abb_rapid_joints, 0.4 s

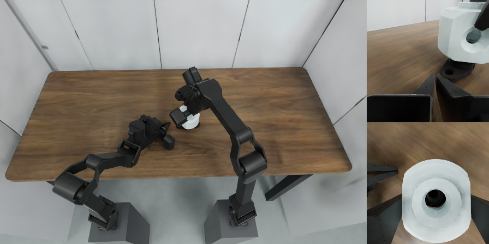R joints 24 103 100 -66 -6 -11, 370 -67 94, 28 24 -93, 59 -81 -3, 68. L joints -26 91 32 43 16 4, 360 19 33, 70 -65 -28, -68 -73 1, 2. Camera -135 -30 819, 54 -2 -84, -3 -100 0
T_ROB_R: MoveAbsJ [23.8,103.3,99.8,-65.8,-6.1,-11.1], vmax, fine, tool0;
T_ROB_R: g_MoveTo 67.5;
T_ROB_L: MoveAbsJ [-26.2,91.3,31.8,42.6,16.2,4.4], vmax, fine, tool0;
T_ROB_L: g_MoveTo 1.7;

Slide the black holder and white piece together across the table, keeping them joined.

T_ROB_R: MoveAbsJ [14.1,90.4,85.6,-65.5,-9.3,-20.4], vmax, fine, tool0;
T_ROB_R: g_MoveTo 27.2;
T_ROB_L: MoveAbsJ [-21.2,84.0,29.0,38.1,17.8,5.2], vmax, fine, tool0;
T_ROB_L: g_MoveTo 51.6;
